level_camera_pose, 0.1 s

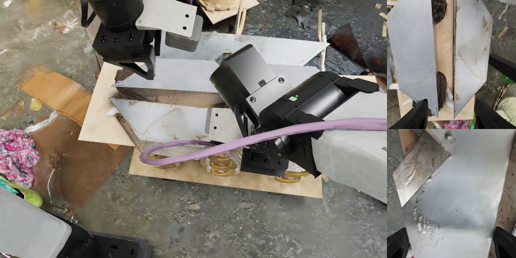R 90 458 183, 8 93 36, 16 -37 92, 75. L -93 341 264, 16 98 -6, -14 -4 -99, 41. Camera 542, -7 92 39, 100 8 0
R522614296508593536516463592075 L477585316516598494486496401041

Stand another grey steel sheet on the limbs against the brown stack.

R522610300510582556517443580064 L477585316516598494486496401042
